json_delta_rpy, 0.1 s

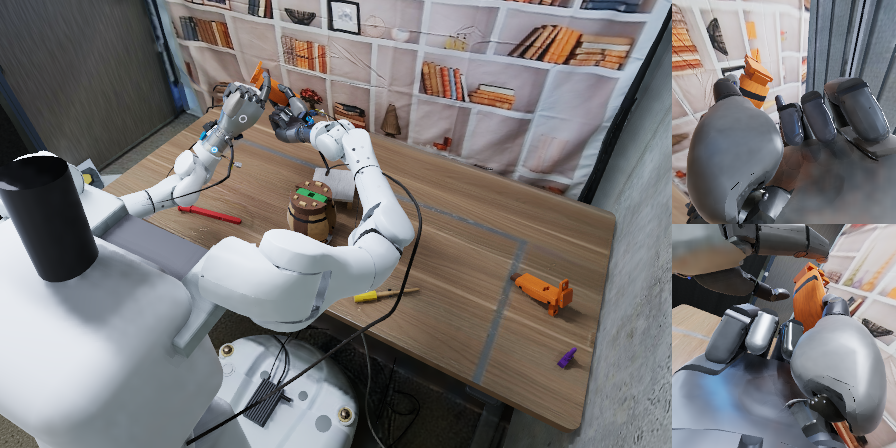R 646 201 332, 19 81 56, 5 -57 82, 41, tips -64 -139 233, -63 -193 232, -28 -136 138, -7 -141 132, 7 -152 120. L 620 245 364, 85 46 26, 5 -56 83, 61, tips -73 131 222, -73 205 222, -32 148 125, -15 158 120, 5 162 111. Camera -231 -439 965, 60 31 -73, 46 -89 0

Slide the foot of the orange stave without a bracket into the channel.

{"right": {"grip": 0.00}, "left": {"position": {"x": -0.3, "y": 6.2, "z": 2.3}, "rotation": {"roll": -3.3, "pitch": 2.3, "yaw": 1.0}, "grip": 0.67}}
